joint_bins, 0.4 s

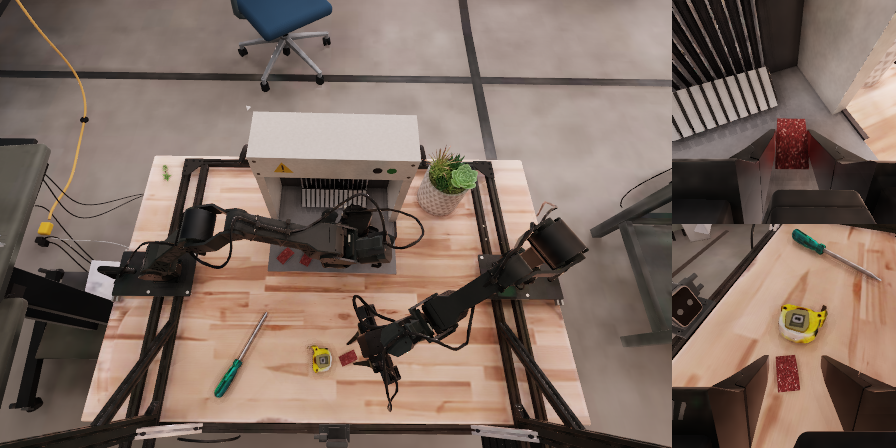R joints 29 108 50 17 8 6, -203 -43 68, -24 72 -65, 95 32 0, 42. L joints -1 130 105 -39 -46 -56, 111 -66 125, 71 -32 -62, -41 -91 0, 26. Camera -257 7 932, 41 0 -91, 1 -100 1

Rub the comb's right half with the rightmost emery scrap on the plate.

128 128 128 128 128 128 137 141 146 156 119 125 128 0
